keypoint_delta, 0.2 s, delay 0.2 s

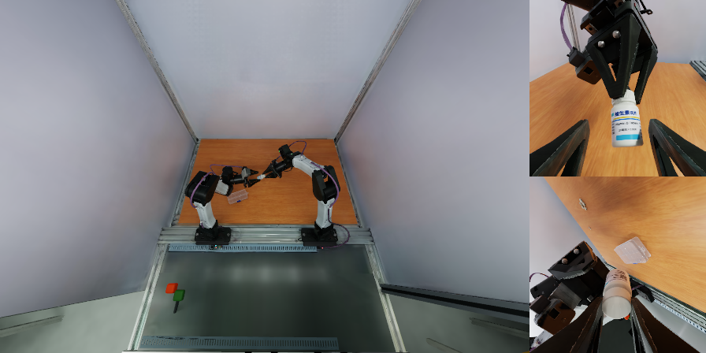R 1 821 490, -83 52 -19, 54 69 -48, 23. L -48 831 485, 97 9 22, 22 1 -98, 53. Camera 967, 0 86 50, 100 0 0

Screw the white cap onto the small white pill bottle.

R538482500521532490498500514 L453489462494515534488521506
